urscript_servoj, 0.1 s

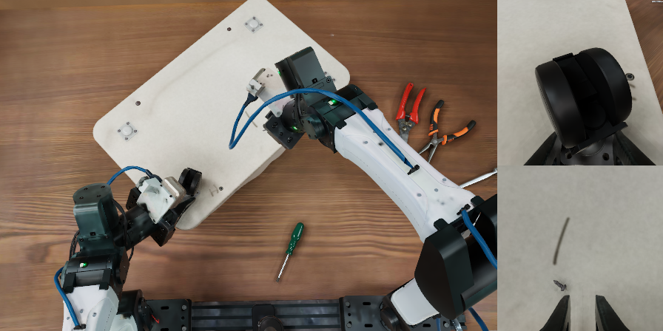R joints 30 100 78 -41 -7 -20, 363 -28 163, 35 32 -88, 76 -65 6, 16. L joints 4 44 15 -16 43 35, 224 154 131, 59 -63 -51, -74 -68 -1, 33. Camera 33 26 909, 30 0 -95, -2 -100 -1
servoj([0.5182, 1.7428, 1.3637, -0.7152, -0.1202, -0.3527]) # right
rq_move(212) # right
servoj([0.0773, 0.7765, 0.2645, -0.2730, 0.7465, 0.6089]) # left
rq_move(164) # left

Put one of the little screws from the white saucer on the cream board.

servoj([0.4202, 1.7845, 1.3719, -0.7268, -0.4055, -0.8627]) # right
rq_move(179) # left
